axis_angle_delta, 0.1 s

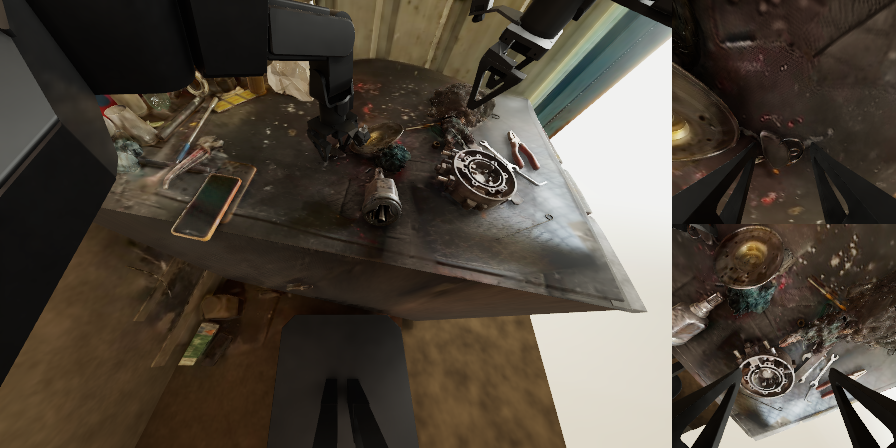R 618 -258 168, 12 14 -98, 76 -65 0, 99. L 636 33 15, -1 -1 -100, -67 74 0, 61. Base. Camera 219 26 352, 50 0 -86, 0 -100 0

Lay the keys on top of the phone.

right position: 0.0 0.0 0.0; rotation: 0.85 0.07 -0.53 0.1
left position: 0.0 0.2 -0.2; rotation: 0.99 0.01 -0.13 0.4; gripper: 6.2
base: 0.0 0.0 0.0
